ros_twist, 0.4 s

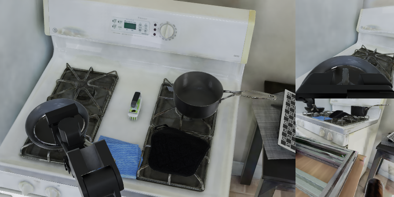R 449 355 80, 75 64 -16, 64 -77 -1, 12. Camera -349 -123 1141, 67 15 -73, 22 -98 0

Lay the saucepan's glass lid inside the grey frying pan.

twist: {linear: {x: 0.001, y: 0.000, z: -0.001}, angular: {x: 0.01, y: -0.01, z: 0.00}}
gripper: {position: 0.000}
